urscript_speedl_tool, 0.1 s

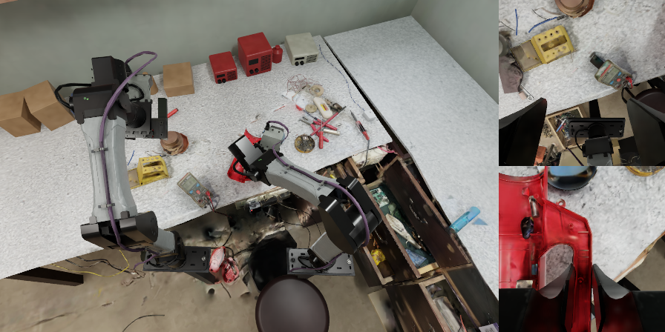R 46 818 435, 25 68 69, 94 1 -35, 18. L -282 614 416, 1 88 47, 100 0 -3, 87. Camera 913, -1 89 46, 100 1 0

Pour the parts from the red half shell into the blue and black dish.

speedl(in_tool([-0.027, 0.048, 0.023, -0.06, -0.05, -0.03]), a=5) # right
rq_move(255) # right
speedl(in_tool([0.000, 0.000, 0.000, 0.00, 0.00, 0.00]), a=5) # left
rq_move(0) # left
